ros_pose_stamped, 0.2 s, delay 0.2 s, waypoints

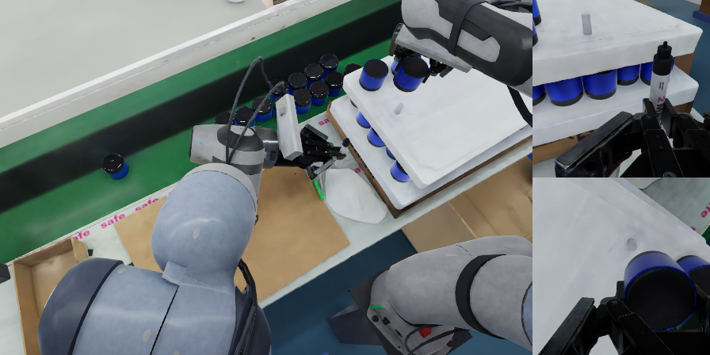R 389 -511 310, 2 2 -100, 83 55 2, 60. L 344 -320 183, -36 -87 -34, -93 37 1, 13. Camera 74 23 970, 35 -19 -92, -48 -88 0
right_pose: {position: {x: 0.3894, y: -0.5107, z: 0.3100}, orientation: {x: 0.474, y: 0.880, z: 0.012, w: 0.003}}
right_gripper: {position: 0.0596}
left_pose: {position: {x: 0.3435, y: -0.3196, z: 0.1827}, orientation: {x: 0.460, y: -0.676, z: 0.319, w: 0.480}}
left_gripper: {position: 0.0133}

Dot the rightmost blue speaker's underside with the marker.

right_pose: {position: {x: 0.4091, y: -0.5786, z: 0.3200}, orientation: {x: 0.459, y: 0.888, z: 0.001, w: 0.000}}
right_gripper: {position: 0.0194}
left_pose: {position: {x: 0.3447, y: -0.3205, z: 0.1790}, orientation: {x: 0.458, y: -0.678, z: 0.319, w: 0.478}}
left_gripper: {position: 0.0003}
